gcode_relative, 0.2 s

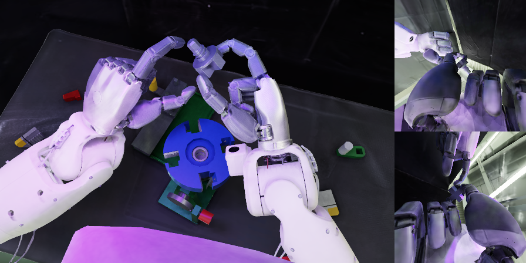R 469 51 373, 23 94 26, -97 25 -5, 42, tips -48 -68 201, -45 -119 202, -21 -75 99, -2 -79 92, 15 -87 82. L 470 98 357, 69 -73 -6, 41 32 85, 68, tips -56 59 200, -55 139 201, -20 75 102, 0 77 96, 19 83 84. Camera 187 3 796, 38 9 -92, 24 -97 0

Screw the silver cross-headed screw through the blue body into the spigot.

T1 G91 G1 X-2.0 Y0.1 Z2.0 A-2.6 B-2.2 C1.4 S0.0
T2 G91 G1 X-0.2 Y5.8 Z-10.3 A3.1 B-0.8 C-1.4 S70.0
